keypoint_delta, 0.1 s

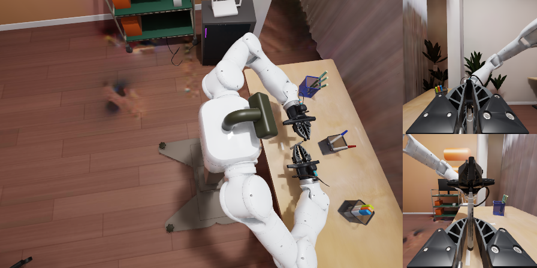R 466 925 261, -15 -1 99, 99 0 15, 10. L 466 828 275, 14 -18 -97, -99 1 -15, 11. Camera 1060, 0 94 33, 100 0 0

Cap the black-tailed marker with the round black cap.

R500499500511501501491501498 L499503498511499501489500498
